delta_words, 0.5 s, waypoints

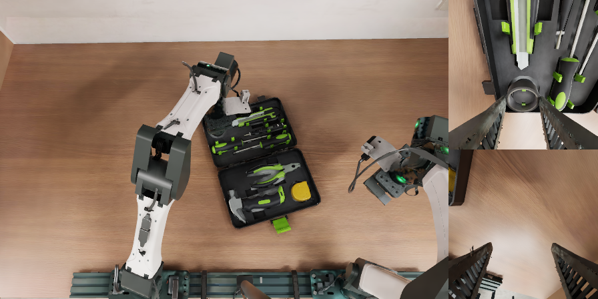R 387 767 215, 6 98 18, 76 -16 63, 93. L -40 836 398, 0 100 0, 29 0 -96, 50. Camera 886, -2 93 35, 100 2 0

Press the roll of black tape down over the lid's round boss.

R near 1 tipaway 0 open 1 L left 1 down 20 near 2 tipnear 1 close 41
